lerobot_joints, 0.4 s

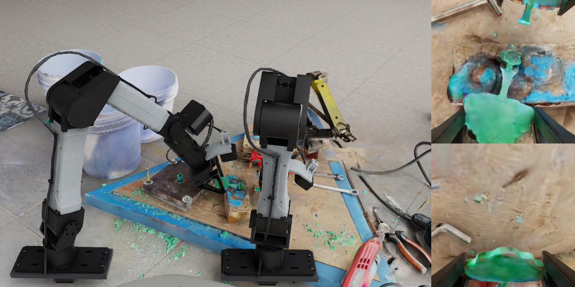R joints -11 84 46 -54 -10 87, 216 -242 41, 0 18 -98, -99 13 3, 60. L joints -46 105 60 -15 23 33, 241 -120 46, 3 -60 -80, -100 -7 2, 55. Camera -747 -125 835, 83 1 -56, 2 -100 0
{"right_j1.pos": -11.1, "right_j2.pos": 84.3, "right_j3.pos": 46.2, "right_j4.pos": -54.1, "right_j5.pos": -10.1, "right_j6.pos": 86.5, "right_grip.pos": 61, "left_j1.pos": -46.3, "left_j2.pos": 105.2, "left_j3.pos": 60.0, "left_j4.pos": -14.6, "left_j5.pos": 23.3, "left_j6.pos": 32.9, "left_grip.pos": 56}

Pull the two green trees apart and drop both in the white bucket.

{"right_j1.pos": -12.7, "right_j2.pos": 84.2, "right_j3.pos": 47.5, "right_j4.pos": -54.8, "right_j5.pos": -10.3, "right_j6.pos": 84.1, "right_grip.pos": 56, "left_j1.pos": -46.3, "left_j2.pos": 105.2, "left_j3.pos": 60.0, "left_j4.pos": -14.6, "left_j5.pos": 23.3, "left_j6.pos": 32.9, "left_grip.pos": 52}
